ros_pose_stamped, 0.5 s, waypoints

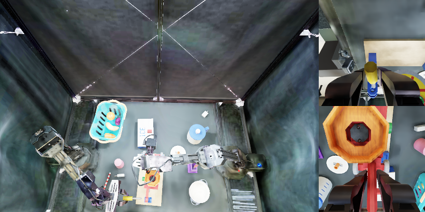R -58 34 228, 13 -2 -99, 7 100 -1, 15. L -215 155 135, -4 -50 -86, 100 -7 0, 17. Camera -229 5 1247, 44 -1 -90, 2 -100 2
right_pose: {position: {x: -0.0578, y: 0.0339, z: 0.2279}, orientation: {x: 0.035, y: 0.997, z: -0.006, w: 0.067}}
right_gripper: {position: 0.0148}
left_pose: {position: {x: -0.2153, y: 0.1546, z: 0.1347}, orientation: {x: 0.706, y: 0.659, z: -0.191, w: 0.176}}
left_gripper: {position: 0.0170}

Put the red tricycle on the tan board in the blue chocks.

right_pose: {position: {x: -0.0615, y: 0.0304, z: 0.2285}, orientation: {x: 0.027, y: 0.997, z: 0.009, w: 0.078}}
right_gripper: {position: 0.0000}
left_pose: {position: {x: -0.2174, y: 0.1488, z: 0.1363}, orientation: {x: 0.709, y: 0.664, z: -0.178, w: 0.158}}
left_gripper: {position: 0.0000}
